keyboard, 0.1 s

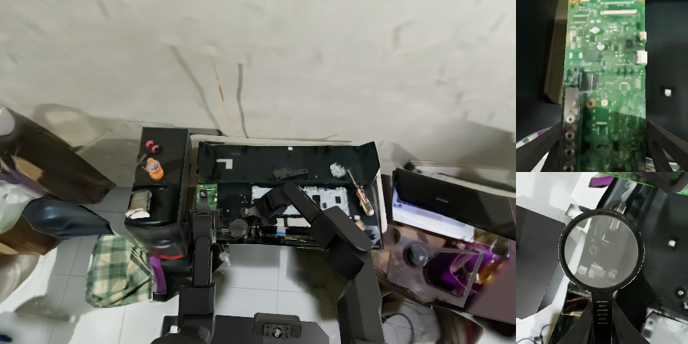R -10 1196 414, -48 86 -17, -32 1 95, 16. L -184 1202 441, -7 87 49, 100 5 7, 71. Camera 1254, 1 89 46, 100 -1 0

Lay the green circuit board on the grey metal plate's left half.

R> x16 L> r2 x41
